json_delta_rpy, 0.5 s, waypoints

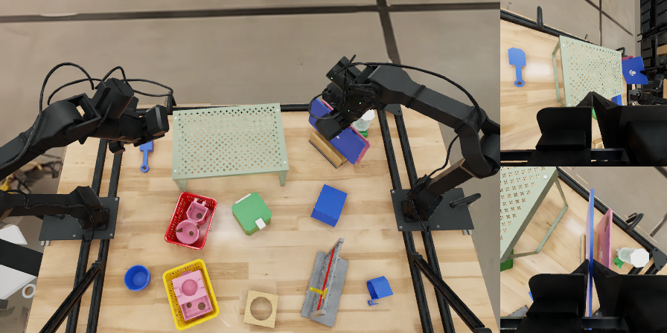R 218 -237 177, 21 15 -97, 60 -80 1, 4. L 146 234 255, 31 -54 -78, 0 -82 57, 0. Camera -308 7 1020, 43 0 -90, -2 -100 -2

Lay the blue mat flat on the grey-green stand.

{"right": {"position": {"x": 10.5, "y": 74.8, "z": 95.6}, "rotation": {"roll": -4.3, "pitch": -25.7, "yaw": 20.8}, "grip": 0.00}, "left": {"position": {"x": 0.0, "y": -0.2, "z": 0.0}}}
